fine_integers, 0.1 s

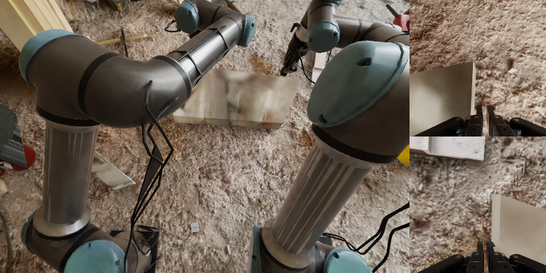R 683 -269 65, -6 10 -99, -99 14 7, 8. L 738 108 69, -3 27 -96, 99 -12 -6, 9. Camera 95 31 764, 39 2 -92, 3 -100 -1
68303,-26864,6523,-20381,23532,1777,781,73792,10817,6934,-21879,-19211,-2266,904

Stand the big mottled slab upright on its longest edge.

68005,-26879,4139,-20381,23540,1794,5,73592,10786,4354,-21876,-19200,-2261,31
